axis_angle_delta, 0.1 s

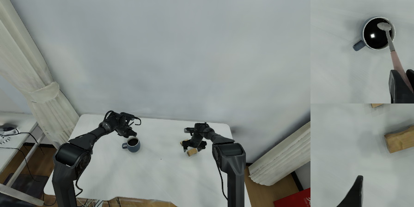R 409 -214 117, -6 7 -100, 13 -99 -8, 84. L 415 175 234, 20 -6 -98, -29 -96 0, 12. Camera -54 -18 1036, 67 4 -74, 6 -100 0

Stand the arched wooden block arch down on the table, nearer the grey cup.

right position: 0.9 -1.5 -1.4; rotation: -0.14 -0.39 0.91 8.8; gripper: 8.4
left position: -0.1 0.0 -0.1; rotation: 0.41 0.72 -0.56 1.1; gripper: 0.0
